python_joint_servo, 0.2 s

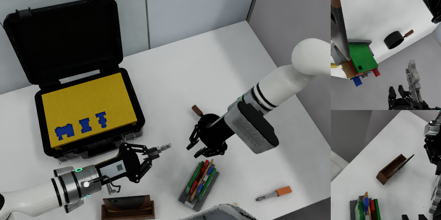R joints 29 70 -129 -78 -67 -56 63, 307 -144 182, 3 59 -81, 84 42 34, 19. L joints -23 -114 100 56 -105 -69 -46, 319 -44 215, 13 -97 -23, 88 0 48, 8. Camera 90 12 841, 45 -17 -88, -35 -94 0
right.servo_j([0.500, 1.217, -2.255, -1.364, -1.178, -0.978, 1.103])
right.gripper.move(0.019)
left.servo_j([-0.408, -1.998, 1.740, 0.972, -1.834, -1.196, -0.809])
left.gripper.move(0.008)

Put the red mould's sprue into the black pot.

right.servo_j([0.364, 1.323, -2.129, -1.204, -0.991, -1.058, 0.849])
right.gripper.move(0.024)
left.gripper.move(0.000)
